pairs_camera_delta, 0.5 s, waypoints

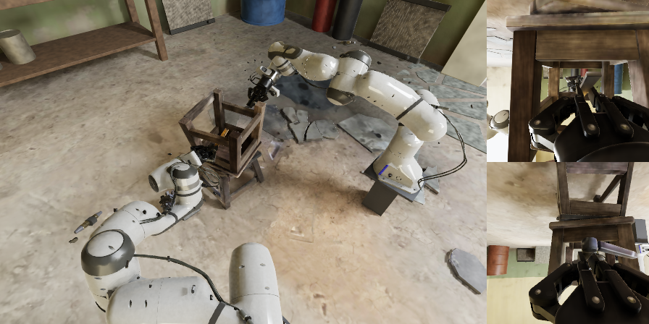R 37 -311 1385, -58 81 -9, 75 49 -45, 16. L -135 -64 1160, 54 -42 73, -83 -41 38, 19. Camera 1214, 0 -67 -74

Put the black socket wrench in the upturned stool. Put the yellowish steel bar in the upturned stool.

R: grip=-10 | L: position x=+34 y=-38 z=+61 rotation rx=+1.0 ry=-1.1 rz=-1.7 grip=-12
